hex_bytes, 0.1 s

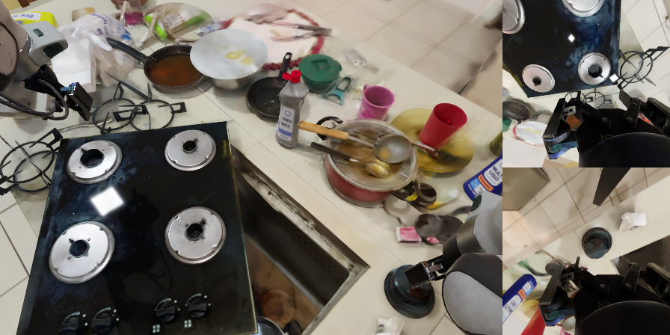R 352 641 172, 0 100 4, -96 1 -26, 88. L -408 536 485, -1 99 15, -100 -1 1, 88. Camera 748, 0 84 55, 100 0 0

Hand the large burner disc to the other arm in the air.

7FE81588E7FA82E7DE0007858148697FF826804000
